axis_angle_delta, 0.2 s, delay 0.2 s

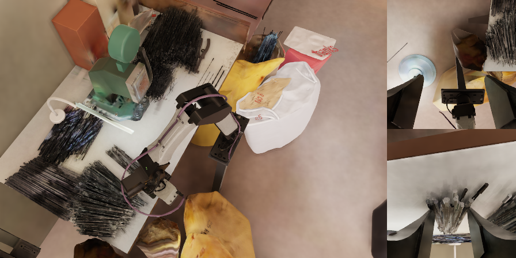R 218 -35 12, 20 -3 -98, 18 98 0, 46. L 272 356 321, 47 0 -88, 0 -100 0, 87. Camera -101 194 1121, 19 -39 -90, -89 -45 0

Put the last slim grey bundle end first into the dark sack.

right position: -0.3 -2.2 4.4; rotation: 0.13 -0.42 -0.90 12.3; gripper: 0.0
left position: 0.0 0.0 0.0; rotation: -0.82 -0.31 -0.47 0.1; gripper: 8.7
